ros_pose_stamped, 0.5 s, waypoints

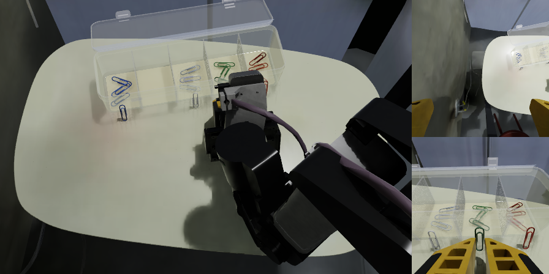R 336 -39 36, 92 15 -36, 17 -99 2, 7. L 268 277 319, 48 1 -88, 1 -100 0, 94. Camera 11 9 704, 37 -1 -93, 2 -100 2
right_pose: {position: {x: 0.3360, y: -0.0388, z: 0.0364}, orientation: {x: -0.822, y: -0.077, z: -0.563, w: 0.038}}
right_gripper: {position: 0.0073}
left_pose: {position: {x: 0.2681, y: 0.2769, z: 0.3192}, orientation: {x: -0.969, y: -0.006, z: -0.247, w: 0.004}}
left_gripper: {position: 0.0940}

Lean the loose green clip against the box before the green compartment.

right_pose: {position: {x: 0.3411, y: -0.0408, z: 0.0239}, orientation: {x: -0.834, y: -0.087, z: -0.543, w: 0.050}}
right_gripper: {position: 0.0037}
left_pose: {position: {x: 0.2682, y: 0.2768, z: 0.3195}, orientation: {x: -0.969, y: -0.006, z: -0.248, w: 0.004}}
